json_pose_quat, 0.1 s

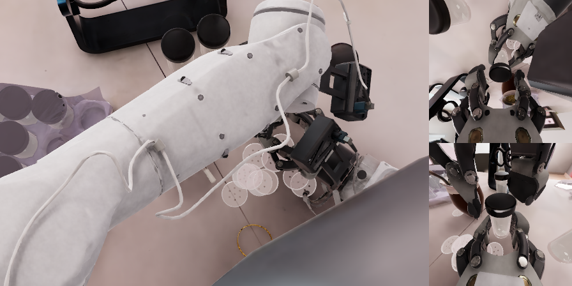R 326 -135 48, 91 41 -7, 41 -91 0, 41. L 327 -133 92, 0 0 -100, -80 60 0, 60. Camera 197 17 978, 13 -8 -99, -49 -87 0
{"right": {"position": [0.326, -0.135, 0.048], "rotation": [0.142, -0.715, -0.154, -0.667], "gripper": 0.041}, "left": {"position": [0.327, -0.133, 0.092], "rotation": [0.001, -0.447, 0.894, 0.001], "gripper": 0.060}}

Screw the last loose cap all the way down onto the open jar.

{"right": {"position": [0.326, -0.135, 0.049], "gripper": 0.026}, "left": {"position": [0.327, -0.133, 0.100], "rotation": [0.000, -0.447, 0.895, 0.001], "gripper": 0.064}}
